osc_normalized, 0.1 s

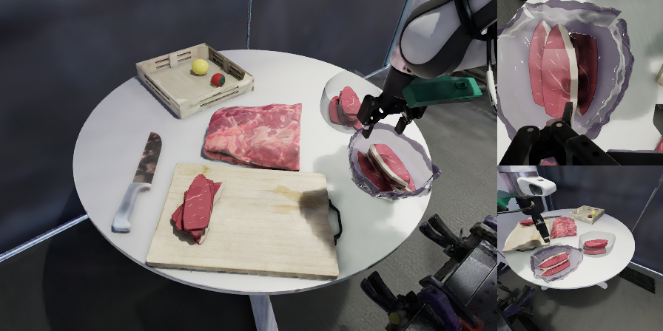R 472 -96 147, 2 1 -100, 43 90 2, 80. Camera 227 501 606, 54 -46 -71, -62 -78 3

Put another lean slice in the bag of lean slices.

[0.029, 0.085, -0.002, -0.003, 0.005, -0.015, -0.80]
